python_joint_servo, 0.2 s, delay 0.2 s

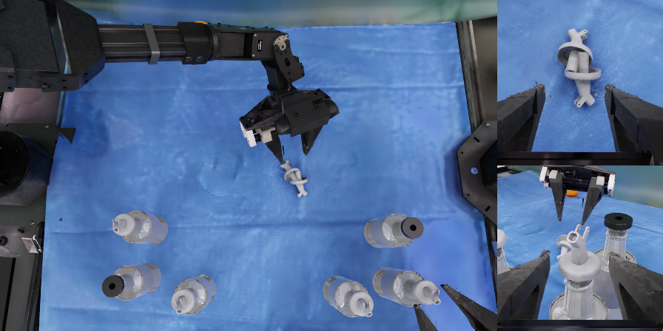R joints 71 28 19 -59 113 143, -208 -232 165, 83 56 0, 56 -83 0, 42. L joints 18 36 -11 -44 70 104, 32 -52 63, -60 -20 -77, -37 93 5, 42. Camera -142 5 680, 24 4 -97, 1 -100 -4
right.servo_j([1.239, 0.487, 0.339, -1.023, 1.968, 2.496])
right.gripper.move(0.042)
left.servo_j([0.322, 0.637, -0.183, -0.767, 1.214, 1.807])
left.gripper.move(0.042)

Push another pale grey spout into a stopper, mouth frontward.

right.gripper.move(0.043)
left.servo_j([0.315, 0.670, -0.176, -0.786, 1.204, 1.841])
left.gripper.move(0.043)
